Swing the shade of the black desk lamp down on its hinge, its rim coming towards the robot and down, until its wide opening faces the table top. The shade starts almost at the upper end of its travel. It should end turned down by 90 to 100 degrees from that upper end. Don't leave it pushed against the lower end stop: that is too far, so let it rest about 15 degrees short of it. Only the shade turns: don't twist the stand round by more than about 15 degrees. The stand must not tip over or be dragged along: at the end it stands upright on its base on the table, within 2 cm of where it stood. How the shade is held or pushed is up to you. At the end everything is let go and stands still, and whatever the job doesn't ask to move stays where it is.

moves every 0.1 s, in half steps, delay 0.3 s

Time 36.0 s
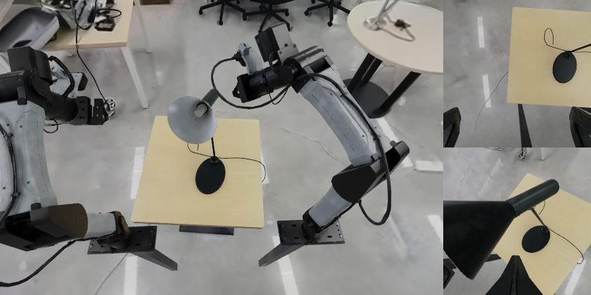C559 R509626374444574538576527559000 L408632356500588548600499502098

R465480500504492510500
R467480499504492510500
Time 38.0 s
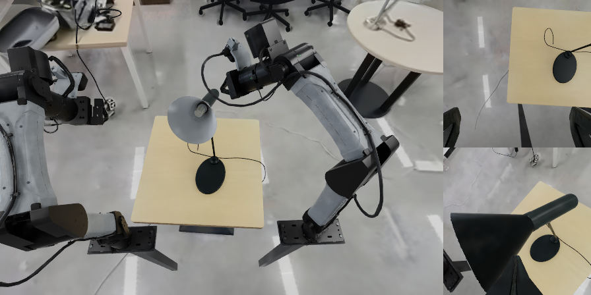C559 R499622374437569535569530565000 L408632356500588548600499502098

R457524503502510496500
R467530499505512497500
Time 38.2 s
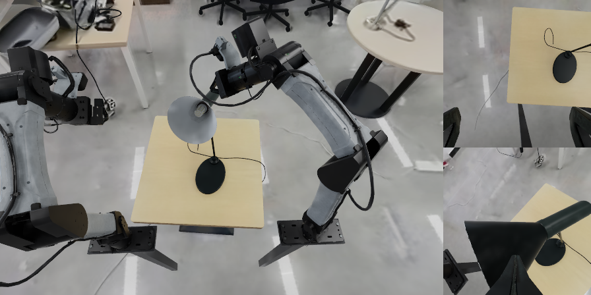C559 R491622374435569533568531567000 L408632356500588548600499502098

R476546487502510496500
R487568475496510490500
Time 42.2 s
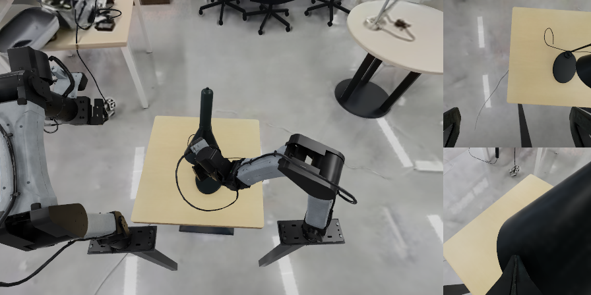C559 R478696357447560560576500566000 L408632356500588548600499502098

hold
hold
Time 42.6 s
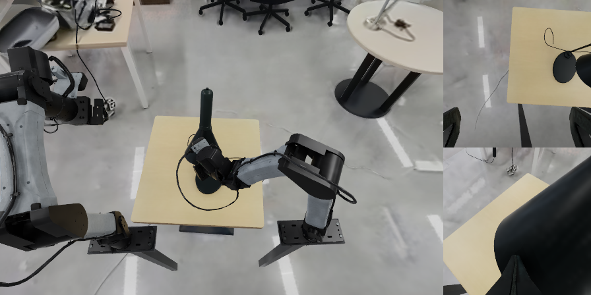C559 R479696358449560561576499565000 L408632356500588548600499502098

R498492492
R497486483
R495464465
R495440449501498506500
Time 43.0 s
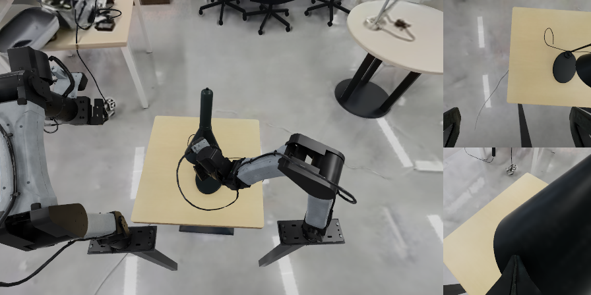C559 R479696358450561561577499564000 L408632356500588548600499502098

R490404434503498512540
R488382427503498517540
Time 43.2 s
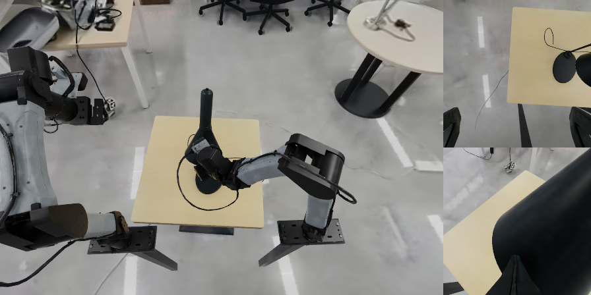C559 R480697358452563561577497564000 L408632356500588548600499502098

R491372433502500518540
R490366438503502520540
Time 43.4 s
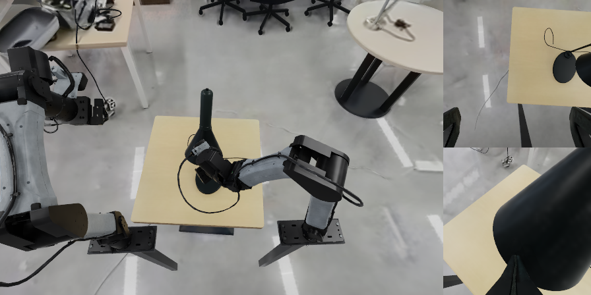C559 R482695354454565561577494564008 L408632356500588548600499502098

R482374452502502522540
R477382463504500526530
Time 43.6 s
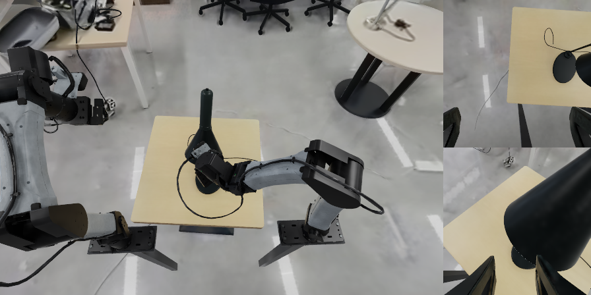C559 R483689348454565561576493565043 L408632356500588548600499502098

R478414476502500522515
R478440483500500519505
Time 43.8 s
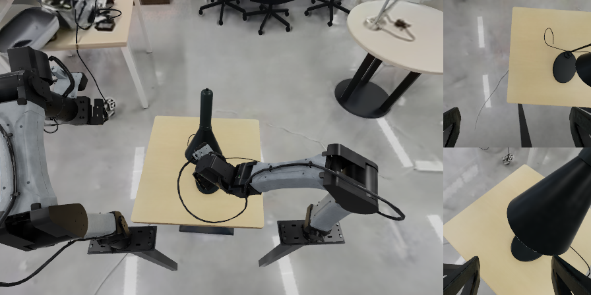C559 R485682344455566561576492565075 L408632356500588548600499502098

R476452487499498517500
R476454487499498517500
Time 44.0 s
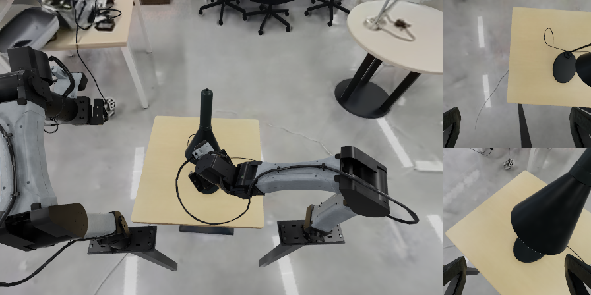C559 R485676342454564562576493564095 L408632356500588548600499502098

R474454485501498516500
R474456485502498518500
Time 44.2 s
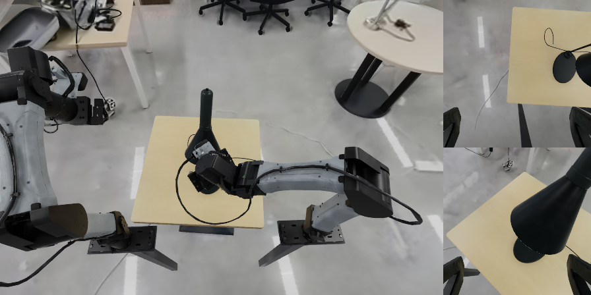C559 R485675342454564562577493564097 L408632356500588548600499502098

R481462488501498516500
R489474493500498512500
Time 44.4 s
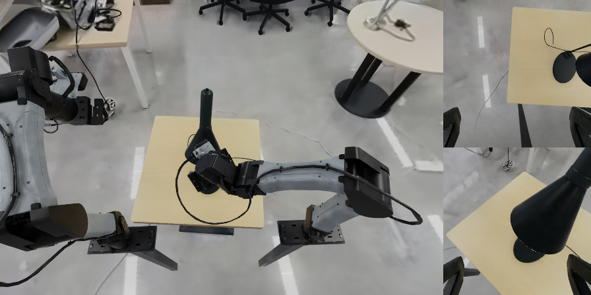C559 R485675342454564562577494563097 L408632356500588548600499502098

R491484496500498507500
R493494497
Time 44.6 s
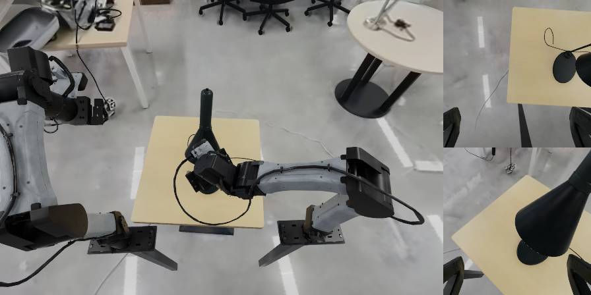C559 R484672341452562562577496564097 L408632356500588548600499502098

R496500498
R496500498
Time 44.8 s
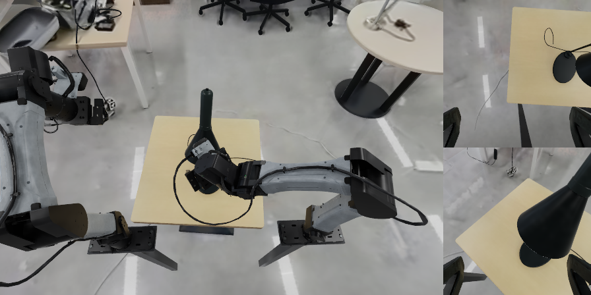C559 R483670340450561562577498564097 L408632356500588548600499502098

hold
hold
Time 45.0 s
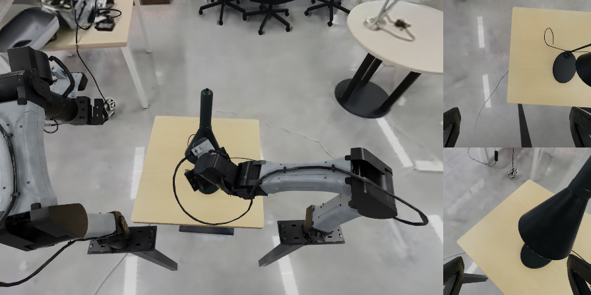C559 R483670340450560562577498564097 L408632356500588548600499502098

hold
hold
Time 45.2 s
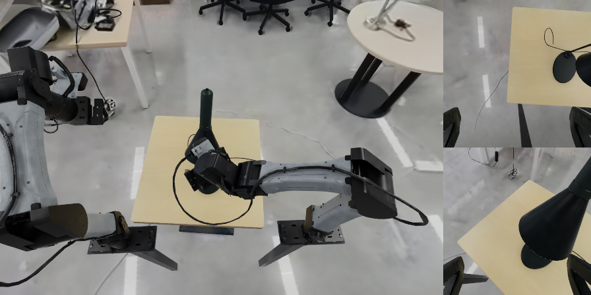C559 R482670340449560562577499564097 L408632356500588548600499502098

hold
hold
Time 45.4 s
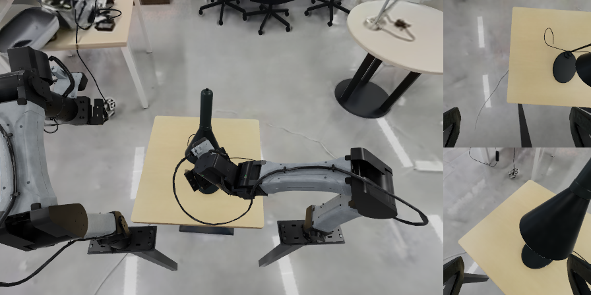C559 R482670340449560562577499564097 L408632356500588548600499502098

hold
hold
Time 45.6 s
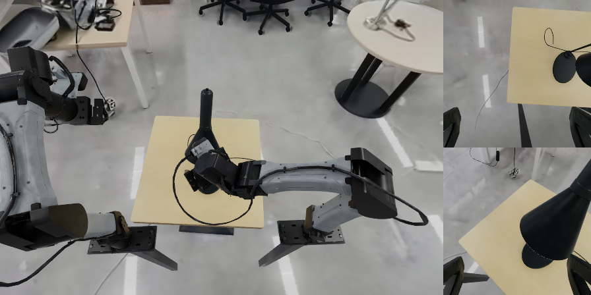C559 R482670340449560561577499564097 L408632356500588548600499502098

hold
hold
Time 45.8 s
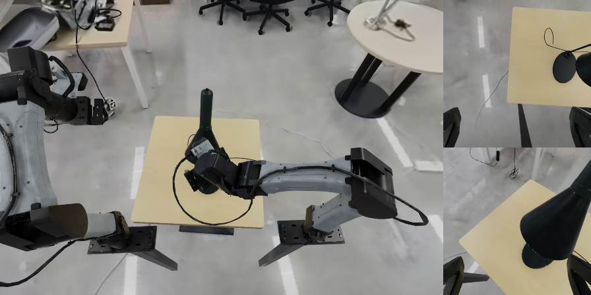C559 R482670340449560561576499564097 L408632356500588548600499502098

hold
hold
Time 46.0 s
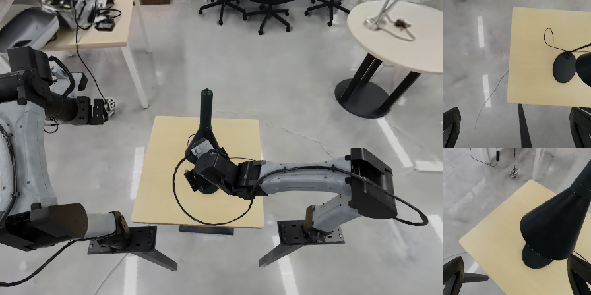C559 R482670340449560561576499564097 L408632356500588548600499502098

hold
hold
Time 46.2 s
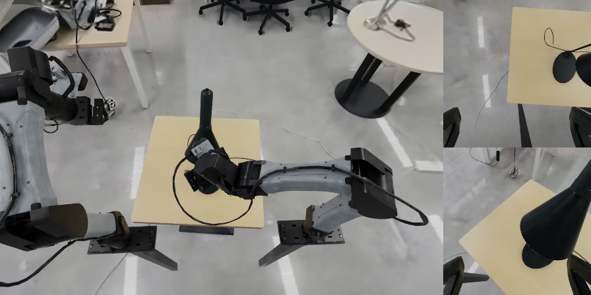C559 R482670340449560561576499564097 L408632356500588548600499502098

hold
hold
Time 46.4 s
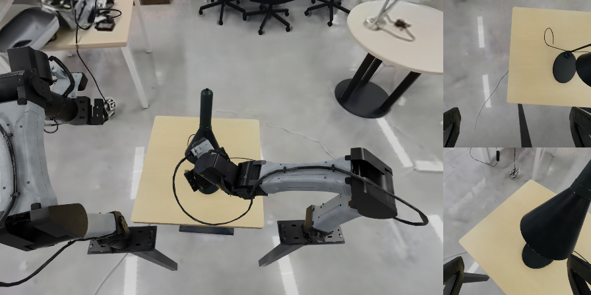C559 R482670340449560561576499564097 L408632356500588548600499502098

done
